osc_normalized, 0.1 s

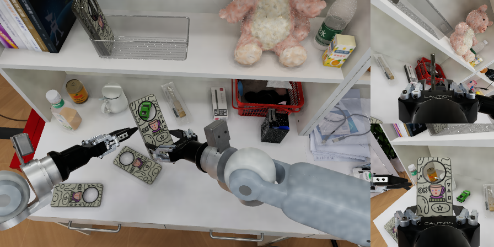R 477 80 269, 45 71 -54, 68 -66 -30, 80. L 468 146 323, 68 -67 -30, -30 -63 72, 43. Camera 170 -18 922, 48 4 -88, 8 -100 0

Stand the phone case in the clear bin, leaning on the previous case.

[-0.006, 0.004, -0.012, -0.002, 0.005, 0.000, -0.34, 0.007, -0.009, -0.002, 0.000, 0.000, 0.000, 0.17]
